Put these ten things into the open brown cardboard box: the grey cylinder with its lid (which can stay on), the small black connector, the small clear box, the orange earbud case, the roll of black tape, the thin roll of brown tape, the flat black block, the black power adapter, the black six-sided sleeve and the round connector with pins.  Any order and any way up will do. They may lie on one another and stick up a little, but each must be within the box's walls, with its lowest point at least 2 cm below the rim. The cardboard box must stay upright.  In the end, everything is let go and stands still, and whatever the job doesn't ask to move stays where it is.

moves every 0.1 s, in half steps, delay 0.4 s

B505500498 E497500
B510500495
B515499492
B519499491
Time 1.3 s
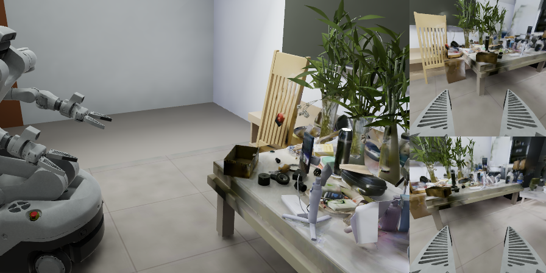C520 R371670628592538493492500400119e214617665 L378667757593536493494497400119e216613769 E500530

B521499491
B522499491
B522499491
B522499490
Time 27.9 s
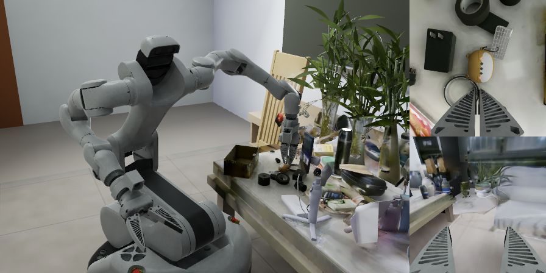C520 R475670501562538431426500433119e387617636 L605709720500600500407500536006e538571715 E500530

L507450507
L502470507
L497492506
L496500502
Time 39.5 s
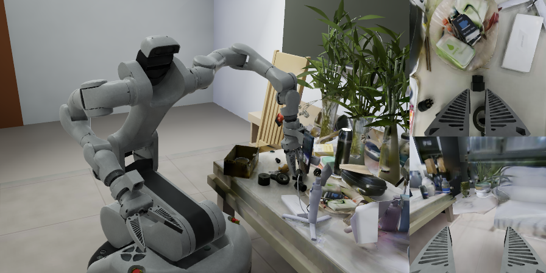C520 R475670501562538431426500433119e387617636 L604695661519598496414515451052e543564711 E500530

L511516494
L510518495
L510512495
L507508498
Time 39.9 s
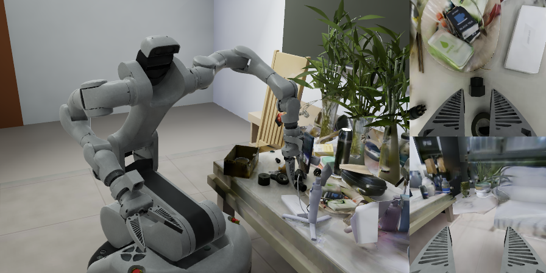C520 R475670501562538431426500433119e387617636 L605701661519598496414514451059e545567709 E500530

L506510500
L506510500501500499500
L506510500
L501512501
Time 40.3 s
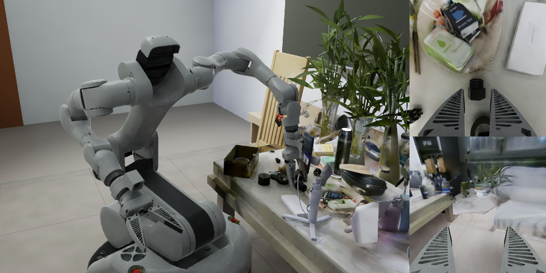C520 R475670501562538431426500433119e387617636 L606704660519598496414514451059e546568709 E500530

L503510500
L503504500
hold
hold
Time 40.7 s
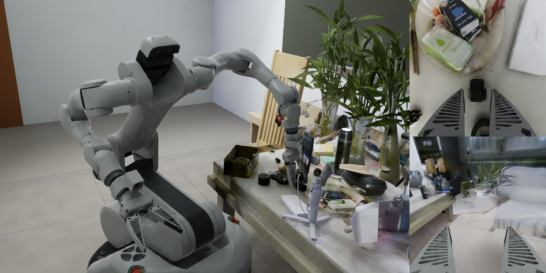C520 R475670501562538431426500433119e387617636 L606707661519598496414515452059e547569708 E500530

hold
L503500500501500501495
L503500500501500501495
L501500501500500500492
L499500501500500500492
L499500501500500500492
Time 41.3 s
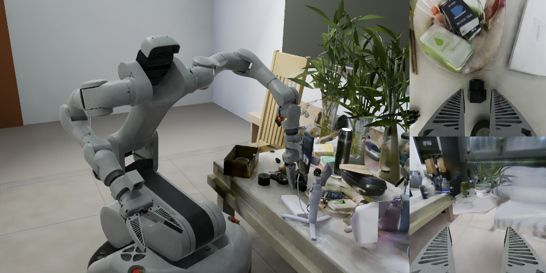C520 R475670501562538431426500433119e387617636 L606707660519598496414515451058e547569708 E500530

L500500500500500500492
L500500500500500500492
L500500500500500500492
L500500500500500500492
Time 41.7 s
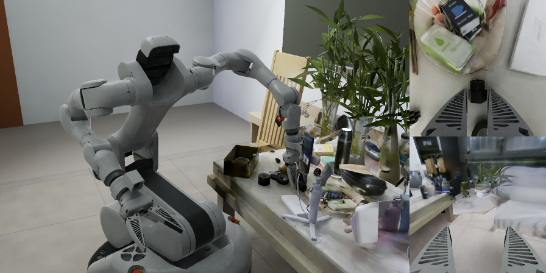C520 R475670501562538431426500433119e387617636 L607707661519598497414515451044e548569708 E500530

L500500500500500500495
L500500500500500500495
L493480504501500501506
L483460509
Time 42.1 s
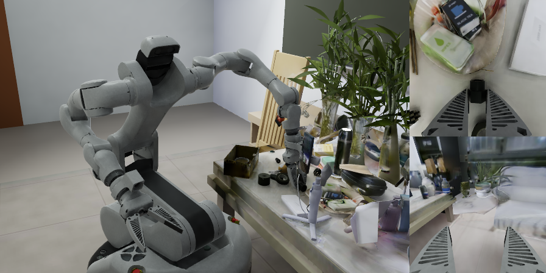C520 R475670501562538431426500433119e387617636 L607707661519598497414515452039e548569708 E500530

L483448506
L487444499
L493466496
L493490499
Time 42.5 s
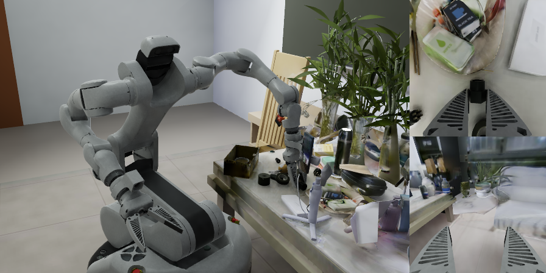C520 R475670501562538431426500433119e387617636 L606703661519598497414516452039e546568709 E500530

L494498497
L494498497
L496500496
L497500497
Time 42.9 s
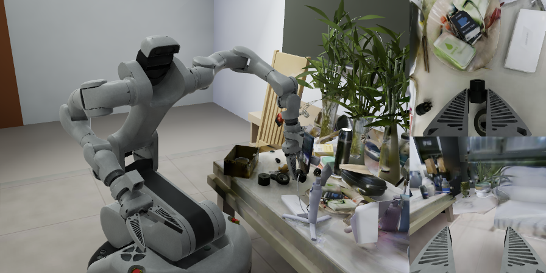C520 R475670501562538431426500433119e387617636 L605696661519598498414516452039e543566711 E500530

hold
hold
hold
hold
L479466519499492501500
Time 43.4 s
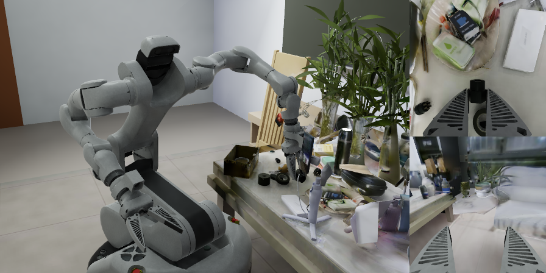C520 R475670501562538431426500433119e387617636 L605696661518598497414515452039e542565711 E500530

L459432538500486503500
L452440554501484501500
L450464557501482501500e437462526
L459476547500484500500e447456516
L457486553501484499500
L450490554500484500500
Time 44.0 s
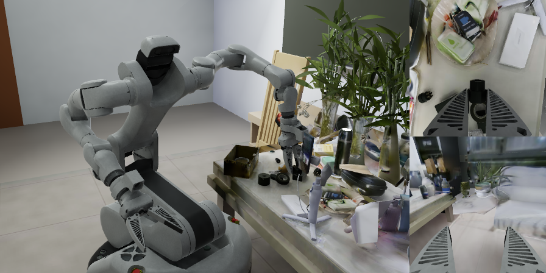C520 R475670501562538431426500433119e387617636 L598687666517599498417513446039e535562715 E500530

L454490550500484500500
L456492547500482500500e444468508
L454494550500482500500e441466505
L452496554500482500500
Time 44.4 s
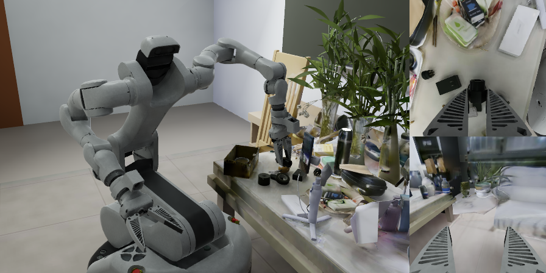C520 R475670501562538431426500433119e387617636 L588684676516599500424513437039e524557719 E500530

L451498553500482500500
L450498551500482500500
L454498547500482500500
L454498547500482500500e440482494
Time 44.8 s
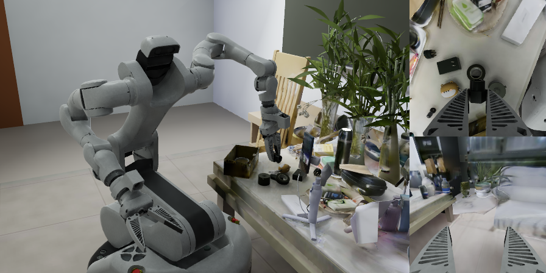C520 R475670501562538431426500433119e387617636 L579682685516599502432512428039e512553721 E500530

L452498548499482501500e437480491
L458498545500484500500
L461498551501484499500
L455498554501484499500
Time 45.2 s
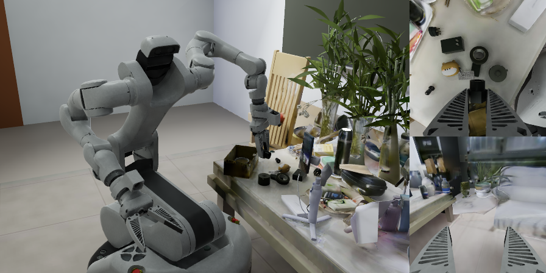C520 R475670501562538431426500433119e387617636 L568683694514599503441511420039e499551721 E500530

L469498542501488499500
L472498539500486500500
L466498545500484500500
L465500552501484499500
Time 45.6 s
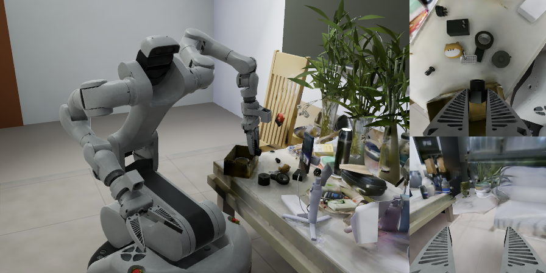C520 R475670501562538431426500433119e387617636 L558683704512599504450510414039e489549720 E500530

L468502552503486497500
L473514546501488499500
L476524541501488499500
L483532533501490499500
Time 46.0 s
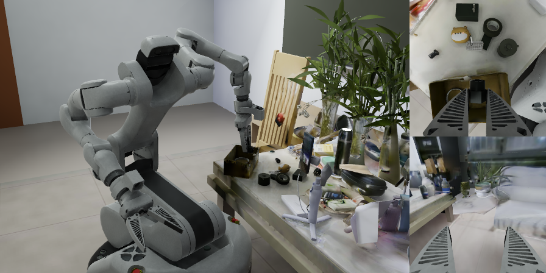C520 R475670501562538431426500433119e387617636 L551683711511599505459509409039e480548718 E500530

L488538527501492499500
L494538521
L496536516
L498530511
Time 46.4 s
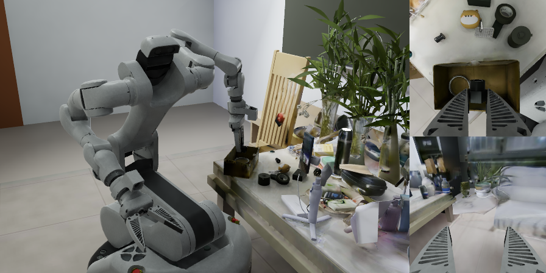C520 R475670501562538431426500433119e387617636 L544688718510599506467509406039e475550717 E500530

L499526510
L502524510
L503524508
L503522508
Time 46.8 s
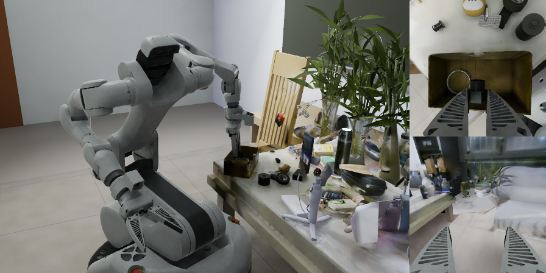C520 R475670501562538431426500433119e387617636 L541695721510599506469509405039e474555718 E500530

L505520507
L505516507
L503512506
L503510506
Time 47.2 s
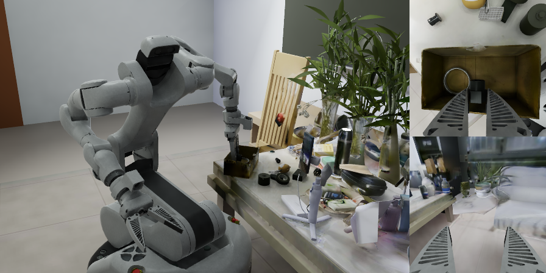C520 R475670501562538431426500433119e387617636 L540700721510599506469509405039e474557719 E500530

L503510506
L502510507
L502510507
L505506507
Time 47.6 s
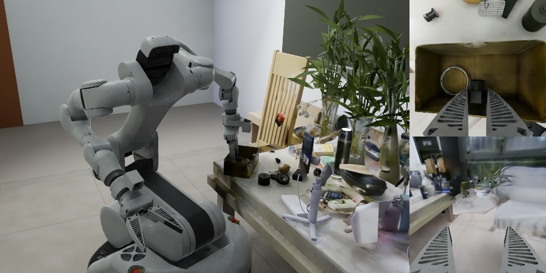C520 R475670501562538431426500433119e387617636 L539703721510599506469509405039e474559720 E500530

L506500505
L506498505
L506500505
L505500507
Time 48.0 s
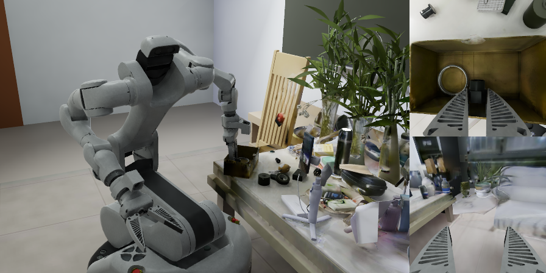C520 R475670501562538431426500433119e387617636 L539705722510599506469509405039e474560720 E500530

L506498505
L503498503
hold
hold
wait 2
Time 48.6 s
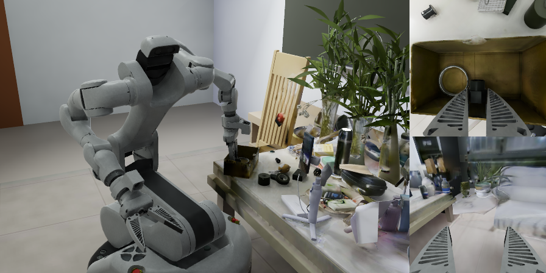C520 R475670501562538431426500433119e387617636 L539705722510599506469509406039e474560720 E500530

hold
L500498503500500503514
L501496501500500503511
L490482496499498504507
L484464496
L492442500
L503428503499498504500
L533430509499490504500
